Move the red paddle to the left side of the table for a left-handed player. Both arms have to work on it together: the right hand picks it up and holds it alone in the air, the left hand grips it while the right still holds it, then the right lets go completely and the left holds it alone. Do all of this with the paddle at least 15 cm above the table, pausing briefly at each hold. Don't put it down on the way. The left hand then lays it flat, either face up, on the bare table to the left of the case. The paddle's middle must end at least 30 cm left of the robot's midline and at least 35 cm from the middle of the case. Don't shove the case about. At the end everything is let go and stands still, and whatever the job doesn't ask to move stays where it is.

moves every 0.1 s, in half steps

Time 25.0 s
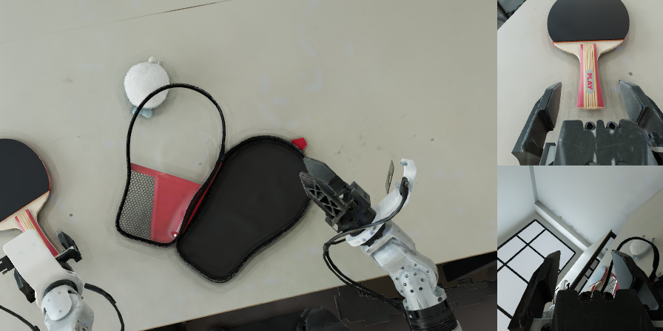C569 R515682318428466560516576562062e566707251 L410727301448552568579499561073e451706230

L512402482500500500513
L514418485500500498508
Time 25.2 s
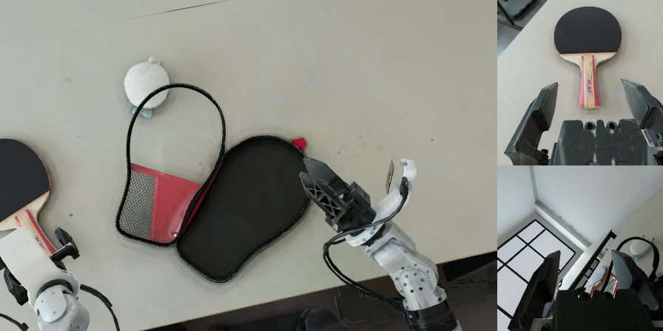C569 R515682318428466560516576562062e566707251 L411720300448552568579499561079e450706230

L507456487
L502480492
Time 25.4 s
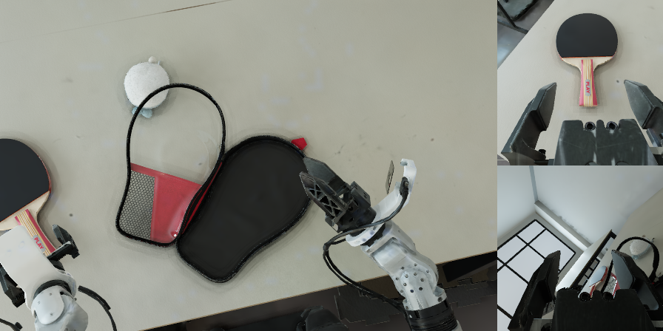C569 R515682318428466560516576562062e566707251 L412715299448552568579499561083e449705231

L499496496
hold
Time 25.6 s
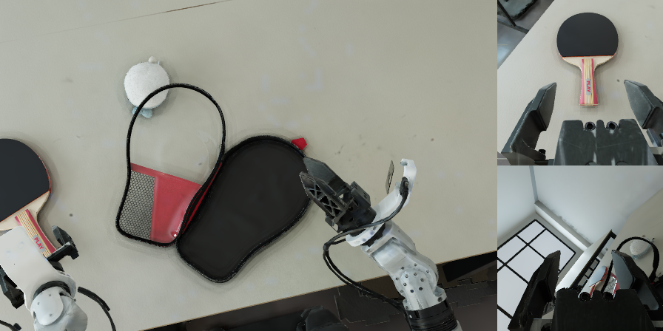C569 R515682318428466560516576562062e566707251 L412715298448552568579499561083e449705231

hold
hold
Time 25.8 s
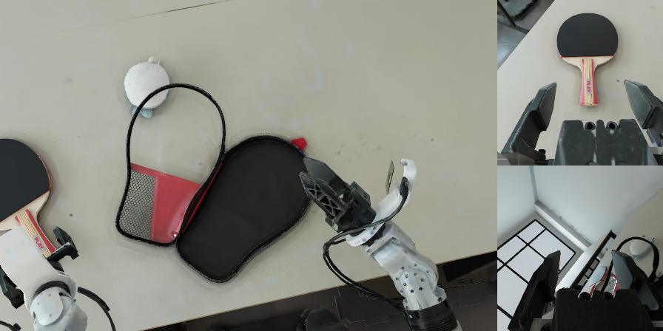C569 R515682318428466560516576562062e566707251 L412715298448552568579499561083e449705231

hold
hold
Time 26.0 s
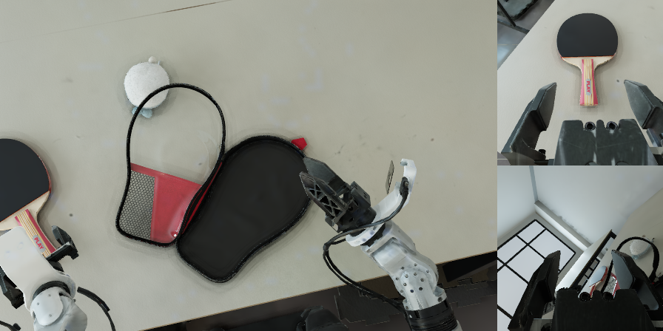C569 R515682318428466560516576562062e566707251 L412715298448552568579499561083e449705231

hold
hold
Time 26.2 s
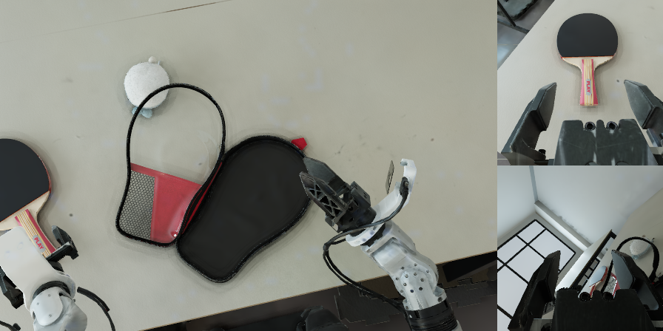C569 R515682318428466560516576562062e566707251 L412715298449552568579499561083e449705231

hold
hold
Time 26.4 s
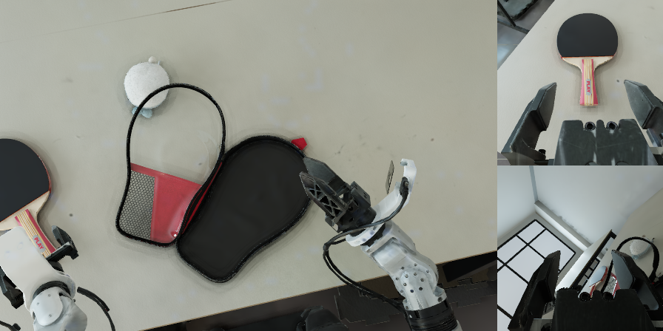C569 R515682318428466560516576562062e566707251 L412715298448552568579499561083e449705231

hold
hold
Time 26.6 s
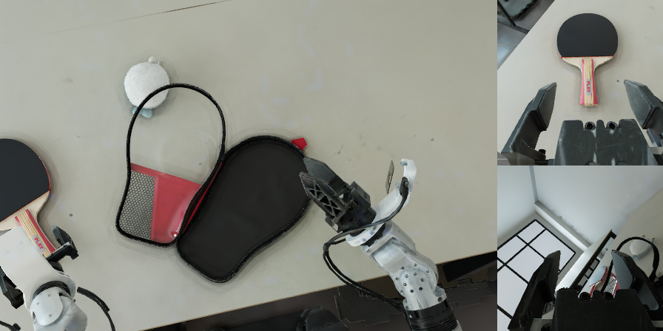C569 R515682318428466560516576562062e566707251 L412715298448552568579499561083e449705231

hold
hold
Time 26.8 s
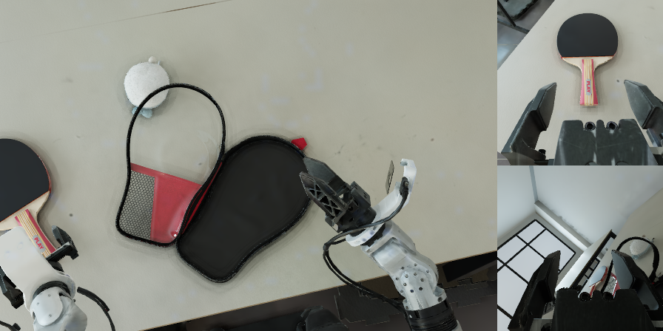C569 R515682318428466560516576562062e566707251 L412715298448552568579499561083e449705231

hold
hold
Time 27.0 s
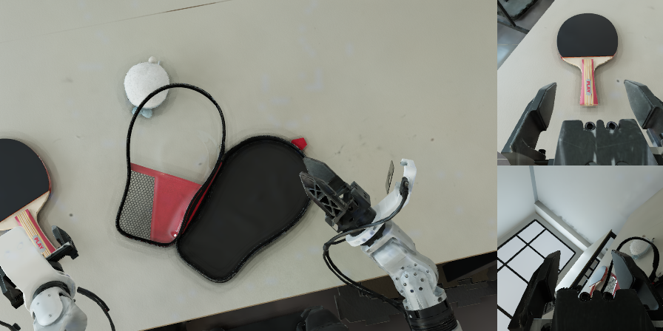C569 R515682318428466560516576562062e566707251 L412715298448552568579499561083e449705231

done
